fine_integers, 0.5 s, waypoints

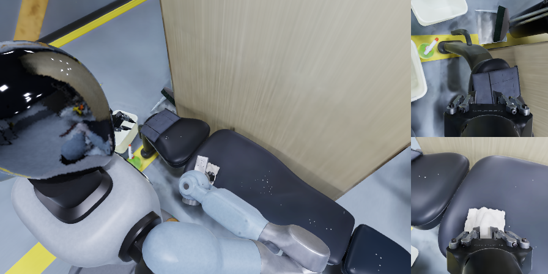R 369 -34 24, 52 21 -82, 38 -93 0, 21. L 329 378 90, 57 -7 -82, 81 -15 57, 35. Camera -4 -303 964, 46 34 -82, 60 -80 0
36888,-3389,2439,-28412,-5533,-8818,2100,32900,37832,8978,20186,17047,5661,3495

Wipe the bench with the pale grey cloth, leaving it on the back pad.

39150,-3542,972,-28410,-5386,-8950,0,32902,37831,8979,20192,17024,5668,3476
